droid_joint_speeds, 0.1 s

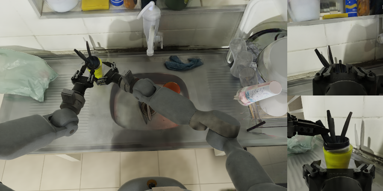R joints -17 90 -45 50 49 0 -5, 651 271 70, 57 78 -26, 80 -59 -4, 93. L joints 151 25 -67 -106 -81 -32 -32, 614 276 165, 96 -21 -21, -23 -97 -8, 30. Camera 100 56 955, 41 -1 -91, -4 -100 0

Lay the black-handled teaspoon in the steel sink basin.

[0.06, -0.03, -0.14, 0.04, 0.15, 0.02, 0.08, 0.18, 0.00, -0.03, -0.02, 0.01, -0.01, 0.00, 0.09, 0.79]
